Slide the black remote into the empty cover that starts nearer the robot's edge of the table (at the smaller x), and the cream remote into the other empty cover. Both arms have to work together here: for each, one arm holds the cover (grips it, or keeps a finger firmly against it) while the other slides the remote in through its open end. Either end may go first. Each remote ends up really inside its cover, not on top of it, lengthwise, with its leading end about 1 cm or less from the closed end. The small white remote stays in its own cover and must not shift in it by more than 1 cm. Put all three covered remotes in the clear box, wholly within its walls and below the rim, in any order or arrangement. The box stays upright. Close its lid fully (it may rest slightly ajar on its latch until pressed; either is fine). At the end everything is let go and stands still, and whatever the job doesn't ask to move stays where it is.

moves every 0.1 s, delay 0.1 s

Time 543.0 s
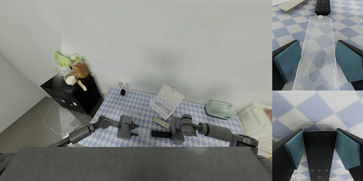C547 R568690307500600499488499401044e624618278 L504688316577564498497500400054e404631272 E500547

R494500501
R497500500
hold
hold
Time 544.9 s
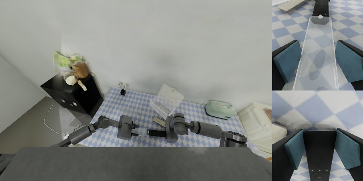C547 R559690309501600500488500401045e614619282 L504688316577564498497500400054e405631271 E500547

R471500503
R469500503
R468499503
R469499503
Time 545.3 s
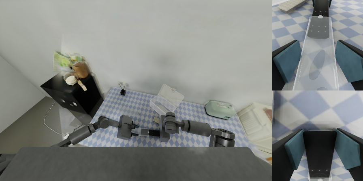C547 R547690311501600499488500401045e604618285 L504688316577564498497500400054e405631271 E500547

R471500503e471502500
R473500503e473501498
R478500500
R484500501
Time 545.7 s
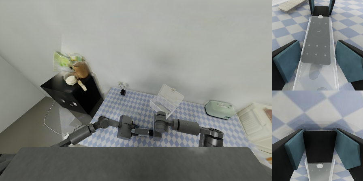C547 R536690312501600499488499401045e592618286 L504688316577564498497500400054e405631271 E500547

R490500501500500500522
R495500501500500500522
R498500500501500500513
hold
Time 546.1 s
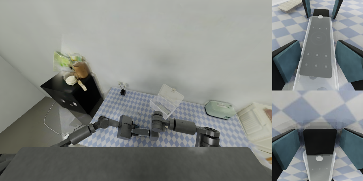C547 R532690312501600500488500401066e589617286 L504688316577564498497500400054e405631271 E500547

R502498500
R504497500
R512489499499500499500 L499497499500501499490
R520482497 L499493499500501498490
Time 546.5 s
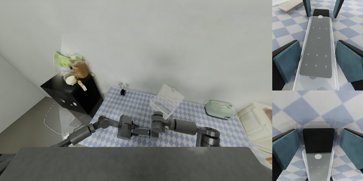C547 R534688311502600499489499401066e591617287 L503687315577563498497500400054e404631271 E500547

R525476498500500498508 L500485500499500494490
R527472498500499497508 L501478500498500489490
R520473499500500498506 L500475501498499484490
R513476500 L500473501498499480490
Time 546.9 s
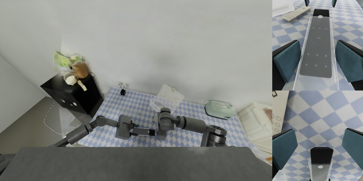C547 R543678310505600499489499401074e597616288 L503681314584554496496499400054e402631270 E500547

R505479500 L500472501497500477490
R501481501 L499472502497500476490
R499482501500499500505 L500476503497499481490
R499483500500499500505 L501482502497499485490
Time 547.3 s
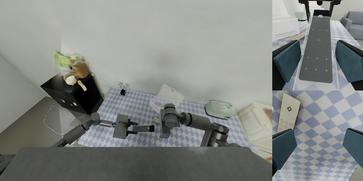C547 R546670310506600499489499401078e599614291 L503670314597524494495496400054e401632268 E500547

R499489500 L501489501499499491490
R499493501 L500495502500499497490
R500497500 L500498500
Re498503497 L501499500500500501490
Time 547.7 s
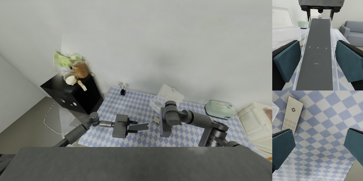C547 R546665311506600499489499401081e598613292 L503666315599513495495495400054e403632268 E500547

L503500500501500507490
R499500500 L504500499502500512490
R494501501 L505500497502501517490
R488502502 L506501498503501521490
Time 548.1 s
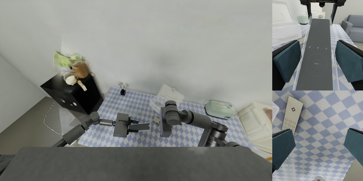C547 R545665310506600498489499401081e597613292 L505666315596527495496496400054e400632268 E500547

R480504502 L507499498504501521490
R474505503 L508499498503501520490e512497510
R471505503 L506499498503501515490e518500505
R470504503 L506497499502500510490
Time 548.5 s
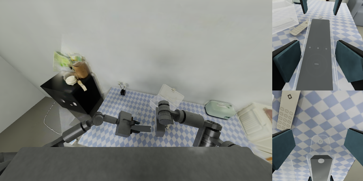C547 R536667311505600498489499401081e589612292 L506668314583555496497498400054e400630273 E500547

R471504503 L503498500501500505490
R473504503 L502497500
R479503502 Le506504493
R484503501 Le508504493
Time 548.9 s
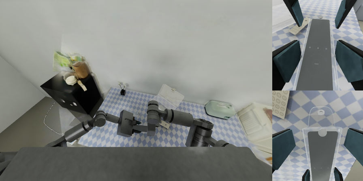C547 R525668313505600498489499401081e579609293 L507667314579561497496500400054e403630274 E500547

R492502501
Re501496504
Re503497504
hold
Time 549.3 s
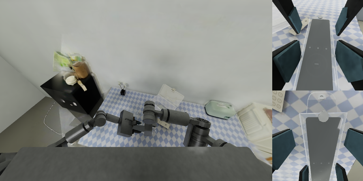C547 R522669313505600498489499401081e576607294 L508667314580560497496500400054e405631273 E500547

hold
hold
hold
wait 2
R500500499500500500491
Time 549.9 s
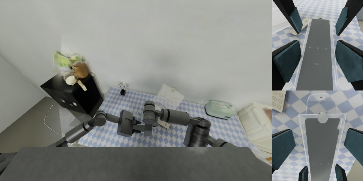C547 R522669313505600498489499401081e576607294 L508667314580560497496500400054e405631273 E500547

R499501498500500500491
R499501498500501500486
R499501499500501500488
R500501499500500500477e503496504
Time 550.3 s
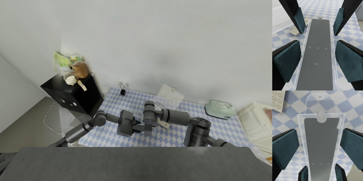C547 R521669313505600498488499401066e576607294 L508667314580560497496500400054e405631273 E500547

R500500500500499500481e503496505
R501500501501500500490
R500500500500500500491
R500500500500499500491
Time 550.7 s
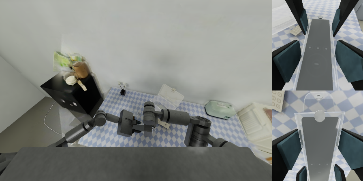C547 R521669313505600499489500401055e576606294 L508667314580560497496500400054e405631273 E500547

R500500500500500500491
hold
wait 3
L499500500500500500504
L499498500
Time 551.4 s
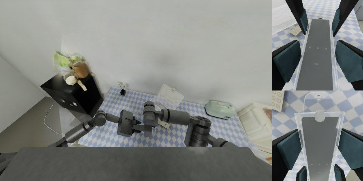C547 R521669313505600499489499401055e577606295 L508666314580560497496500400054e404631273 E500547

L496493501500500500523
L492488501500500500523
R502500502 L488485503500500500516
R503499504e505494506 L485483504
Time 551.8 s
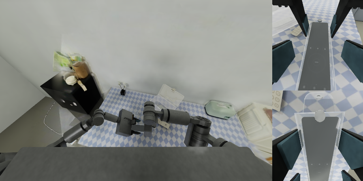C547 R521669312505600498489499401055e577606295 L506663314580560497496499400078e403630273 E500547

R509497509502503499490e509493508 L481485507e489498502
R514495514503505499490 L479487508e488498502
R520494519503507499490 L480492509
R525492525503510498490 L479496511
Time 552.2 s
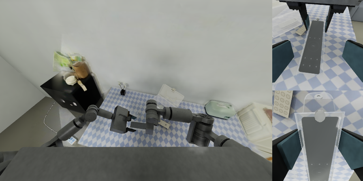C547 R526668317506600501484502401055e580604297 L498657316580560496496499400080e398629274 E500547

R530491529504513496490 L478498511
R532490532505515496490 L479499511
R533490533506517495490 L481501511500496500500
R535491534506518495490e507497503 L483503511500492500500
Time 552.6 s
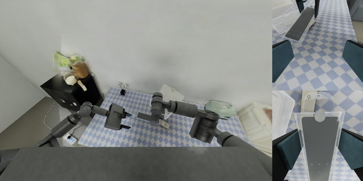C547 R538664329512599505464509407055e586601300 L489656321580560497497500400080e392627275 E500547

R534492533506516496490e507499502 L486506508499486500500
R532493531505516496490 L489507508499481501500
R530495530505514497490 L493510506499475501500
R528496529506512498490 L496511505499471500500
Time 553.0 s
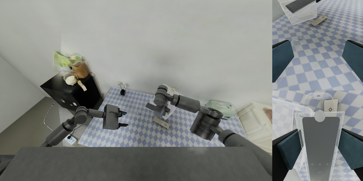C547 R553661343521597510444520419055e590600302 L483658326577561517522500402080e392632265 E500547

R527499525506511500490 L498513502499469500500
R525500524506509501490e510505498 L498513503498468500500
R522502520505507501490e507507496 L498512503498468500500
R517503515503506501490 L498512503498468500500e553495450
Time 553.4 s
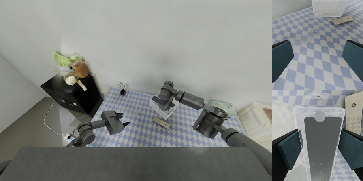C547 R564660355523596515433527431054e594599303 L481663330560562550565500424080e411638240 E500547

R513502512503504501490 L499514502498469500500e551488458
R510501509503503500490 L498514503499470501500
R505501505 L498512502499473500500
L499511502498476500500e506499505
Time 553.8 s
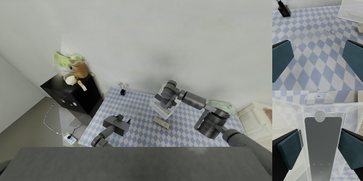C547 R568661359523596518429529436054e596600302 L479668332530563571592499461080e432634224 E500547

Re496505497 L499508503499483501500e497504514
Re496506496 L499504503501488501500
R499501498 L499502501500494500500
Le497502505
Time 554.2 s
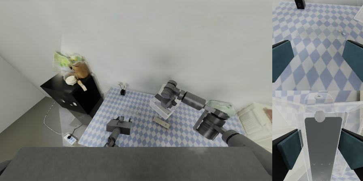C547 R569661359523596518428529437054e596601302 L478671333512564576599499485080e434634226 E500547

Le496502504
hold
hold
hold
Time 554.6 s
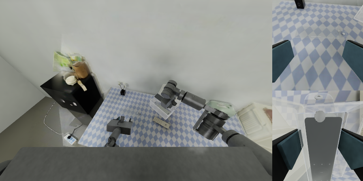C547 R569661359523596518428529437054e595601302 L479671333513564575599499485080e434634227 E500547

hold
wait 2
R500502500497500499490 L502504513500499501500
R501503499495499497490 L504507527
R501505500495499495490 L506509543501498500500e496502550
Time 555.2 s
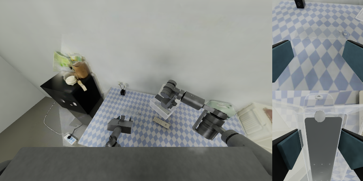C547 R570661359525596515429528436054e594600302 L479673336511565575599500485080e434634232 E500547

R501508500494500495490 L507512554e494498562
R499510500495500496490 L506512559501499501500
R498510501497500497490 L506512559501498501500
R497510502 L506512548e498482559
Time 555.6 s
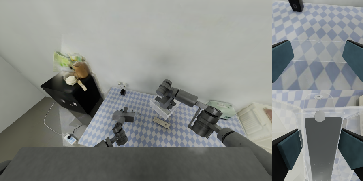C547 R570666359531595507431528433054e586597303 L483680361509564576599500488080e434631256 E500547

R497509503 L503513538501499501500e498481550
R499511501501500501490 L501516523
R500512500502500502490 L500517512
R501515498503500503490 L500513503
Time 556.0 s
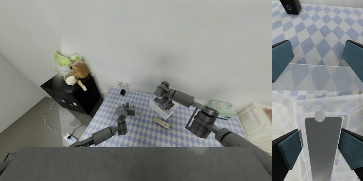C547 R568670360530595509431528433054e584598302 L484686371508564577599500489080e433626272 E500547

R501515499504500503490 L499507499e493497511
R502517498503500503490 L498504489e486505502
R501518498503500503490 L496501482
R501517498504500503490 L496502472500503500500
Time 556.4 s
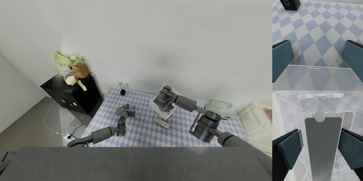C547 R569677359525596514430528435054e589603299 L483687368508564577599500489080e429627272 E500547

R501516499504500503490 L494502467499504500500
R502511499502501502514 L492503464499503500500
R501505498500501501510 L492503464500503500500
L492503463500504500500
